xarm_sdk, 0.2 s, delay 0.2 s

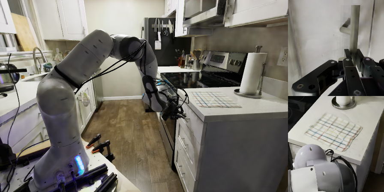R 724 -168 -139, 61 -59 -53, -37 38 -85, 13. Camera -139 -565 362, 69 63 -35, 67 -74 -2
arm.set_servo_cartesian([724.3, -167.6, -139.4, -122.0, 0.7, -134.5])
arm.set_gripper_position(126)

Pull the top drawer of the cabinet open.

arm.set_servo_cartesian([664.7, -108.2, -140.2, -122.9, 0.0, -133.5])
arm.set_gripper_position(2)
